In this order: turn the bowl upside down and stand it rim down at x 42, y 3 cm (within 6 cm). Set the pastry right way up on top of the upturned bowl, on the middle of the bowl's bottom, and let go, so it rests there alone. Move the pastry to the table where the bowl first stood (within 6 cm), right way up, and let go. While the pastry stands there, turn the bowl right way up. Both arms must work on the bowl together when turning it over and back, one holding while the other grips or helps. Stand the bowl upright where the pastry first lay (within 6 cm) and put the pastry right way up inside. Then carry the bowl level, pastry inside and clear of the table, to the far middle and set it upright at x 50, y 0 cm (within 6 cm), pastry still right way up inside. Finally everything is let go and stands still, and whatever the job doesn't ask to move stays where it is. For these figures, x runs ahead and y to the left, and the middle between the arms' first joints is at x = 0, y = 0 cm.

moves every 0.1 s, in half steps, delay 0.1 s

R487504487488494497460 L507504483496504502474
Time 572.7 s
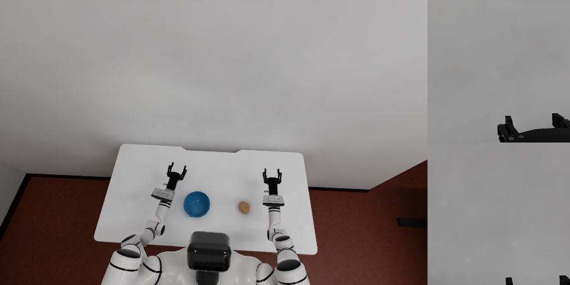C560 R582788367508502600599490492062e573737265 L456784373525502597596509475063e423738266

R472510476477488494460 L514508467492510505474
R471504458463482493460e653412502 L518516440488516507483
R472508448455480489470 L522520426485520511500
R464510445451476490482 L526522418483522511500
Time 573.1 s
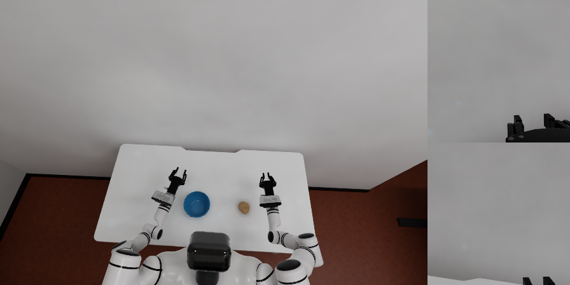C560 R573792361498522598599485505011e592727266 L460786365534508594593511465037e415737260

R460512449451476490500 L526520416483522511500
R456510451453476488500 L528522414483524511500
R452512450453476488500 L528522414483524511500
R448512450453476490500 L528522414483524513500
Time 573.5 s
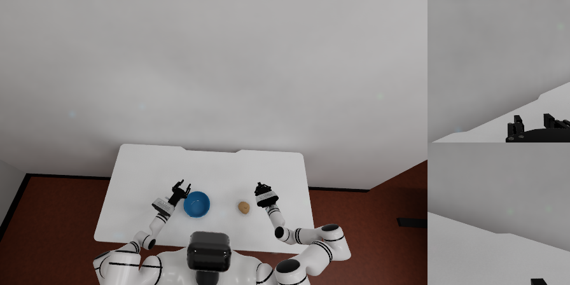C560 R563796349485556582594483529000e604707272 L467790348548523585585513449037e403732251

R446510452453476490500 L529522414483524513500
R442508452453474488500 L529522414483524513500
R441506456453474488500 L528522414483522511500
R437504457455474489500 L529520414483522511500
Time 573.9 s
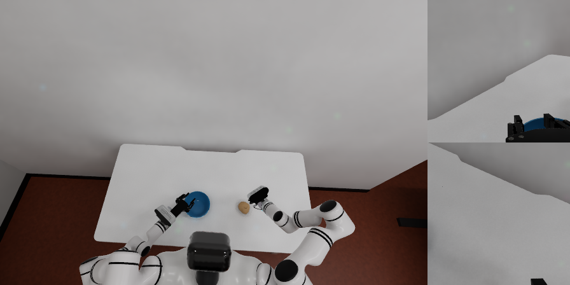C560 R552801336479583552586490550000e597688287 L474794330559537572573513433037e396726247

R435504459455472489500 L529520414483524513500
R432506455455472489500 L530520417483524511500
R429504457455472489500 L528520418483524511500
R437506463463476493500 L523516434487518509500
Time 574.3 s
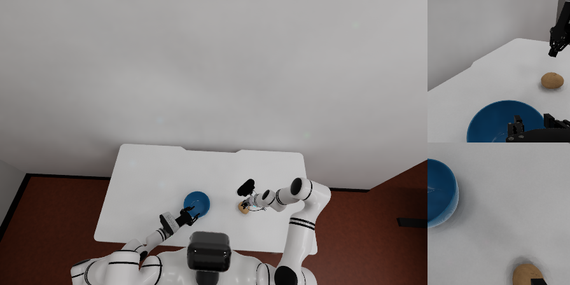C560 R542803325480597517575504566000e572672301 L481799313566550556560509421037e392721245

R447506468471478494500 L518510452490514507500
R474506478484488495500 L508506473496506504500
R487502493496494498500 L501502492
hold
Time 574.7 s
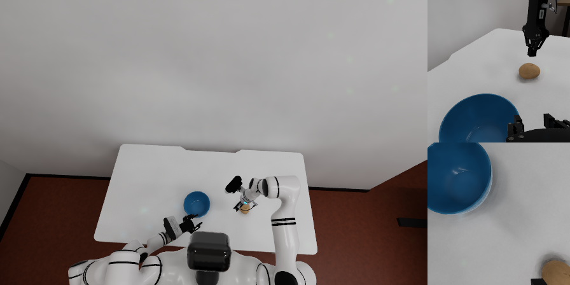C560 R533804320483599498568513572000e552672304 L484801304568556548553507416037e391720244

hold
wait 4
L505506508
L511510515
L522516526
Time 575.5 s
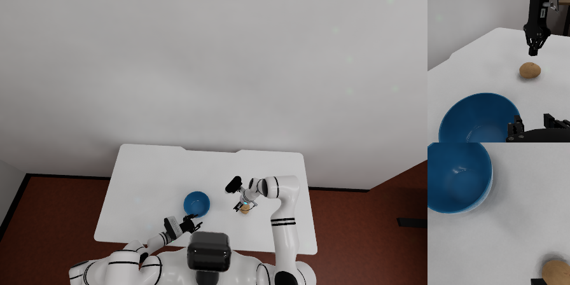C560 R533804320483599498568513572000e551672304 L484802306568556548553508416037e392722245

L529520532500498498500
L528524530
L524526524498498500500
L519526517
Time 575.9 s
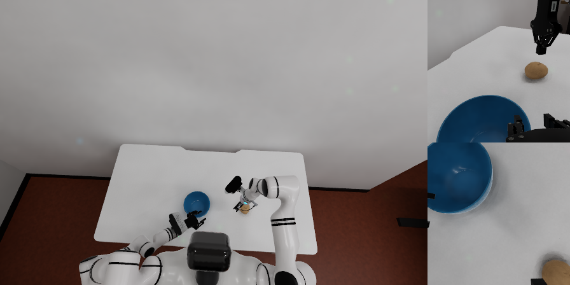C560 R533804320483599498568513572000e551672304 L489806311567556549554507416037e396726248

L517528511
L511524507
L508516505
L506506504502500498464
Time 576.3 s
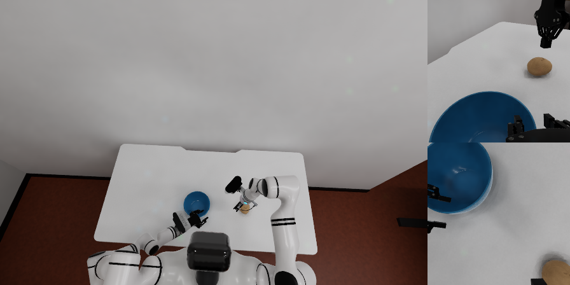C560 R533804320483599498568513572000e551672304 L491812313567557549555507417037e400729252

L504502502500500498464
L502500502500500500477
hold
hold
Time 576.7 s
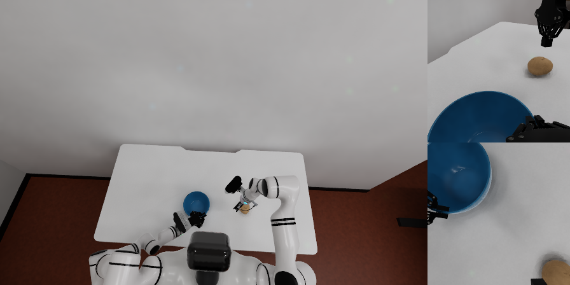C560 R533804320483599498568513572000e551672304 L491812313567556549555507417005e401730253

L502496500
hold
hold
hold
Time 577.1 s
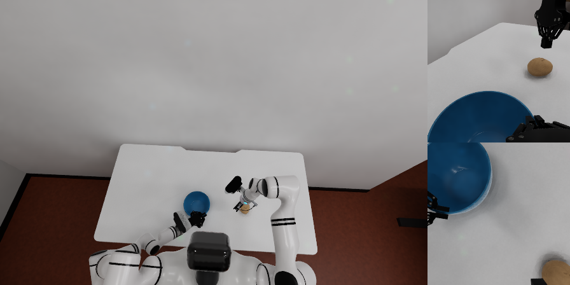C560 R533804320483599498568513572000e551672304 L492812313567556549555507417005e401730252

hold
L500494502504502502496
L498490504506504504496
L499484510517510511496
L497480514525516518496
L499480518534520523496
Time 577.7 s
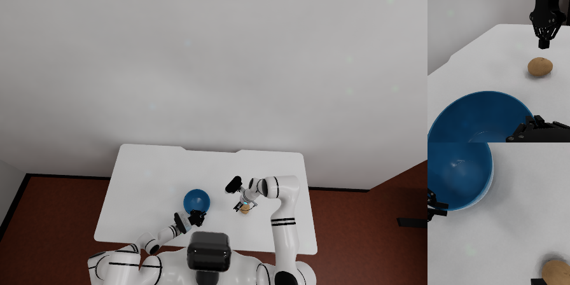C560 R533804320483599498568513572000e551672304 L491809315566555550549519415005e400730251

L502480524540526527496
L502484526542526529496
L500486530544526531496
L502492530543526533496
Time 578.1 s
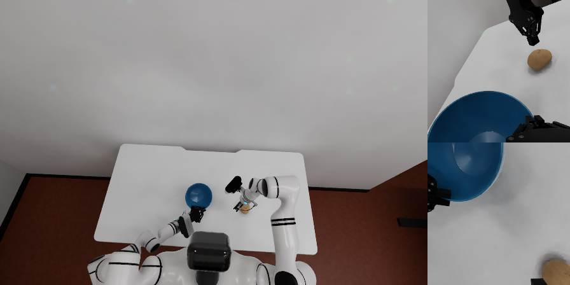C560 R533804320483599498568513572000e551672304 L491806320565553555525553419005e402731248

L500498532543526533496
L500500532543526533496
L501500534543526535496
L503498536543524535496
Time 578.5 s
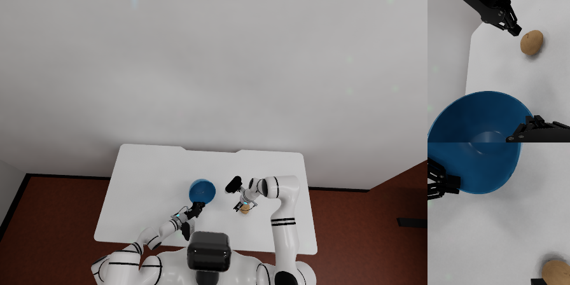C560 R533804320483599498568513572000e551672304 L490805327562551559493579439005e404733248

L503500536543524537496
L503500534541524537496
L503498534539524537496
L503498534539524537496
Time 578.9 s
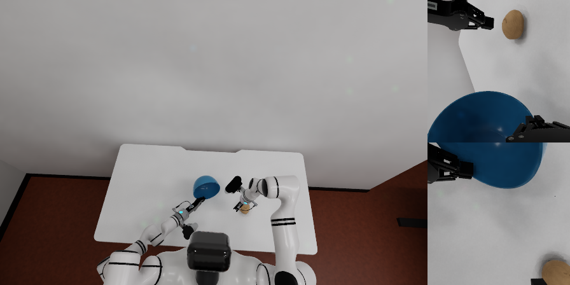C560 R533804320483599498568513572000e551672304 L490805334560549564461587470005e409735248

L503500534541522537496
R496504504 L503500534539522539496
R490508507 L503498534537522539496
R483514507 L503498534537522539496
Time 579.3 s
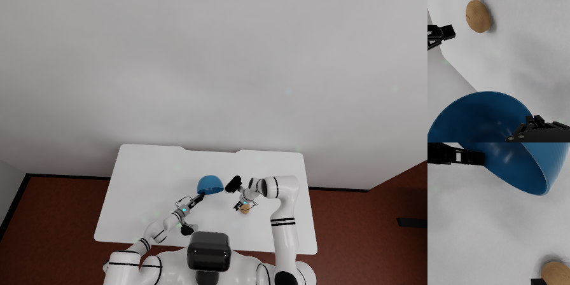C560 R533805321483599499568512573000e551672304 L489805341557547568433574505005e413737249

R481520508 L503500534537520539496
R479522510 L505500534537520539496
R479522508 L504502532537520539496
R477522508 L504508530535520541496
